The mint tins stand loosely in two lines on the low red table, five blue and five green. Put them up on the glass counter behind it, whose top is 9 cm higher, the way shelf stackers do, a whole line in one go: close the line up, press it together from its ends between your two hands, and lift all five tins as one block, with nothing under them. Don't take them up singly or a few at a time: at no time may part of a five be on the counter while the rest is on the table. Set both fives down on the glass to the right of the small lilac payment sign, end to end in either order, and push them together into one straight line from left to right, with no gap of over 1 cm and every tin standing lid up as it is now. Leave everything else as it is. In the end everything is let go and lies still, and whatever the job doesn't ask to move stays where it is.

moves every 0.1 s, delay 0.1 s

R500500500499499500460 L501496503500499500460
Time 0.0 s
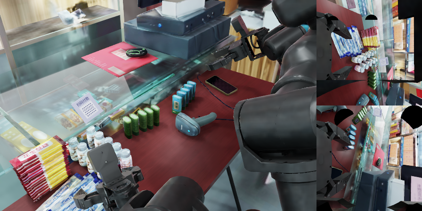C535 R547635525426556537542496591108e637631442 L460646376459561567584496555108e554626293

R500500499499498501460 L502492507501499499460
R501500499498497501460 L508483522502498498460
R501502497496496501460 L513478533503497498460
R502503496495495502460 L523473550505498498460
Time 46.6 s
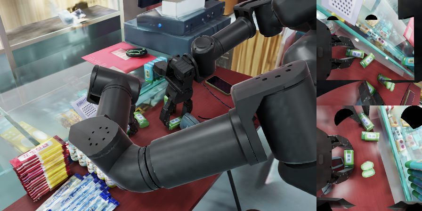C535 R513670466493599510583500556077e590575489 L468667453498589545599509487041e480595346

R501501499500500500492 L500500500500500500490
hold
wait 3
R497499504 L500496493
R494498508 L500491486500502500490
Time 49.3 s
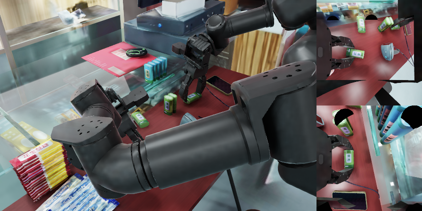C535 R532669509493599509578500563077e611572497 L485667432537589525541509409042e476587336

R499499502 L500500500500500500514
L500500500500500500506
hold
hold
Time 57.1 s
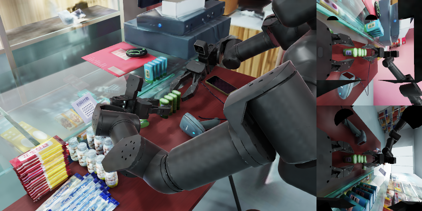C535 R515657493441542431424500565054e610589491 L504656479558542569577500436055e496612359

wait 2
R506494507
R512487514
R518481522499505498500 L493494492
R521478522498508495500 L487488485
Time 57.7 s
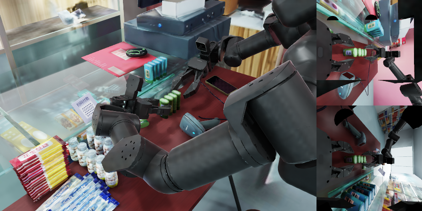C535 R518654496441542431424501565054e614587492 L504656479559542569576500436055e495612357

R518483511496514491500 L481482480498496500500
R510488499494520488500e557469506 L480479478496493500500
R511489489493521487500e555474500 L485483484491486501500
R508486490493521488500 L492490492486479502500
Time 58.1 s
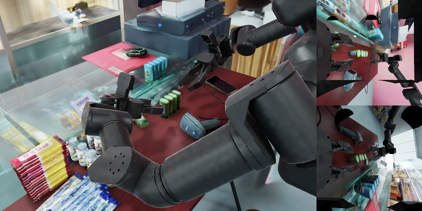C535 R523649499432548444444516581054e632576496 L495651471551547572583496444055e490610347

R508487490493521488500 L500490494485479502500e502505484
R508488490493521488500 L498490494486478501500e507509497
R509488490493521488500 L496489495487477501500
R508488490494521487500 L495490494485478501500
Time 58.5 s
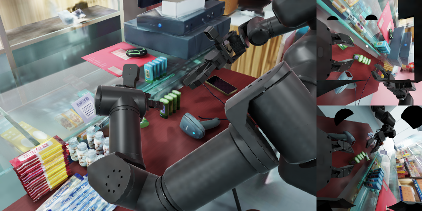C535 R526646496426556462478533592054e647568494 L491650467524566571597488478055e491612342

R507488490494520487460 L495489496486478501500
R507488490493520488460 L493489496486477501500
R507490492494520489460 L494491495486476500500
R507491493494519489473 L485493492482472502500e503486537
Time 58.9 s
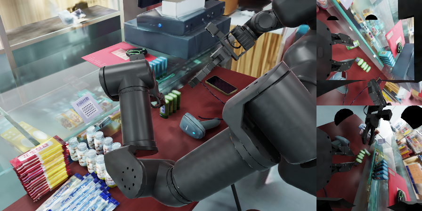C535 R529642493429568480515542589021e652564493 L490648465503579561599489509055e496615354

R505493493496513492486 L486491490479470502500e502484536
R503495496498508495500 L486490487476466501500e498480533
R501497499498504498500 L486491485477469501500e488474523
R500498500 L486494481477472500500e480468514
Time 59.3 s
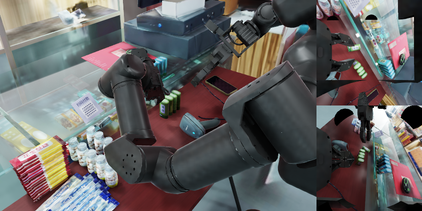C535 R531640491434574488535544582000e653563492 L488646466489585551594492533055e496611360

L488500480481481500500e483474508
L490503486489491502500e490486503
L496502497497498501500
hold
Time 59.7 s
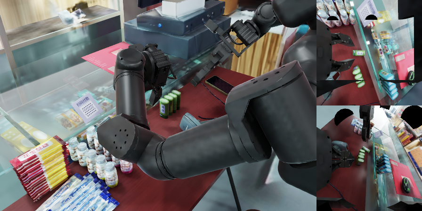C535 R531640490434574488536545582000e653563492 L485645462481593532585500552055e491604363

hold
hold
hold
L499508503
L497517507
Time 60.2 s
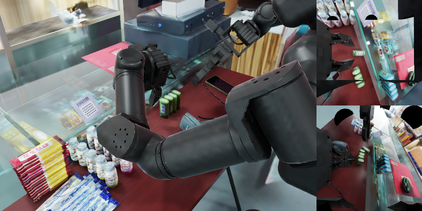C535 R531640491434574488536545582000e653563492 L484646462480593532585500552055e491604363

L496527509
L496530509e496495500
L497528507e494493499
L493514502
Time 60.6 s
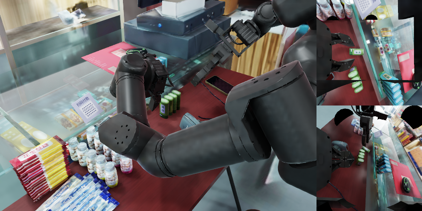C535 R531640491434574488536545582000e653563492 L483657466481593532585499552055e492604365

L496512502
L496513505
L497514504
L498510504
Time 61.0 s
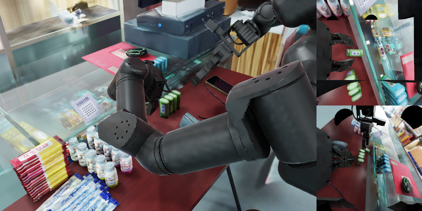C535 R531640491434574488536545582000e653563492 L482661468481593532585500552055e492603365

L498507503
L499505502
L498506502e496496499
L498506502e496495499
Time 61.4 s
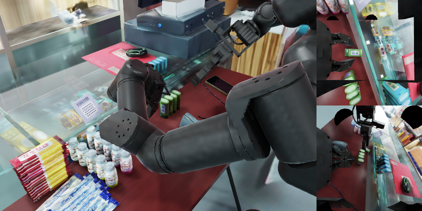C535 R531640491434574488536545582000e653563492 L481664469481593532585499552055e492603366

L496506500
L497506501
L498504501
L500501501
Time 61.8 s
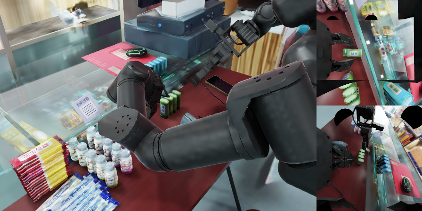C535 R531640491434574488536545582000e653563492 L480667469481593532585500552055e491602367

L499500501
L499500501500501501475
L499500501500501501475
L500500500500500500481
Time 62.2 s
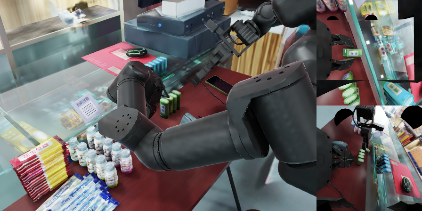C535 R531640491434574488536545582000e653563492 L480667470481593532585500552044e491601367

L500500500500500500492
L500500500501500500492
L500500500501500500492
hold
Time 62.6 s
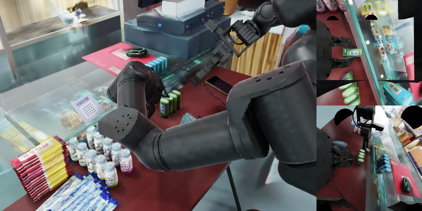C535 R531640491434574488536545582000e653563492 L480667470481593532586500552039e491602366

hold
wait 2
L503495494
L506490488
L507489484500509500490
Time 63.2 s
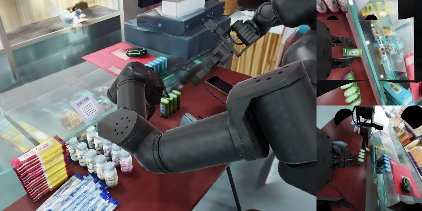C535 R531640491434574488536545582000e653563492 L481666468480593532585500552039e491602365

L506491482500517500490
L500493482500521501490
L500495485500523501490
L500496485500523501490
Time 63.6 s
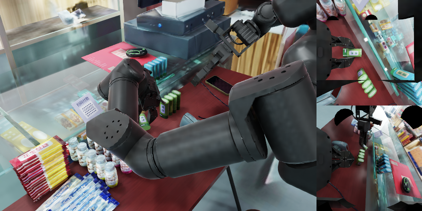C535 R531640491434574488536545582000e653563492 L483664460490593536596499529039e486599358

L500496484500523501490
L500497483500523501490
L501497484500524501490
L501498484499524501490e486470486
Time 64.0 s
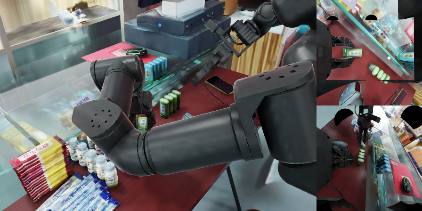C535 R531640491434574488536545582000e653563492 L484663454503592538600499495039e479590352

L501499483499523502490
L500500483500523502490
L501501483500524501490
L501501485499523501490
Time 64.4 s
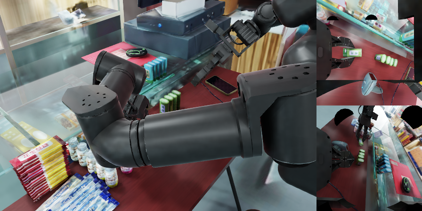C535 R531640491434574488536545582000e653563492 L485662448515592535592500460039e475580347

L501502487499523501490
L501502488500523500490
L498503486499522501490
L498503487499522501490
